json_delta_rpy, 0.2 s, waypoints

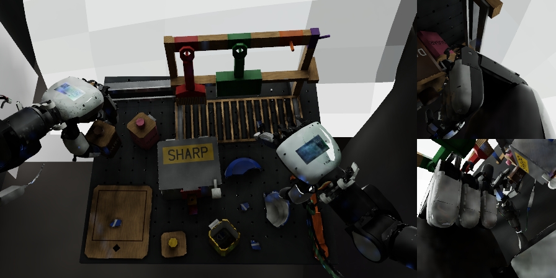R 441 -136 111, 0 79 -62, -79 -38 -48, 96, tips 43 142 76, 51 18 84, 28 80 14, 41 79 -2, 54 79 -14. L 524 207 100, -28 -64 -72, 90 -44 4, 56, tips 38 -115 76, 38 -33 79, 23 -73 15, 37 -72 0, 53 -72 -12. Camera 147 -12 851, 43 0 -90, -4 -100 -2

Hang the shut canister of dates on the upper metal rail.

{"left": {"position": {"x": 38.1, "y": 2.4, "z": 29.1}, "rotation": {"roll": -2.2, "pitch": -4.3, "yaw": 10.1}, "grip": 0.12, "thumb": {"thumb_x": 0.0, "thumb_y": -0.1, "thumb_z": 0.0}}}
